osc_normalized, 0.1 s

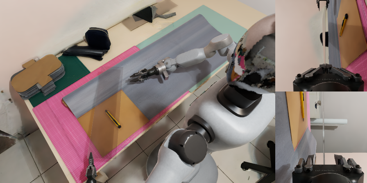R 528 23 109, 31 95 0, 0 0 100, 48. L 296 492 107, 84 -54 1, 1 -1 -100, 2. Camera -2 428 1053, 39 -34 -86, -65 -76 0

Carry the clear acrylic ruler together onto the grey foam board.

[0.024, 0.047, -0.004, 0.000, 0.000, 0.000, 0.04, 0.000, 0.000, 0.000, 0.000, 0.000, 0.000, 1.00]
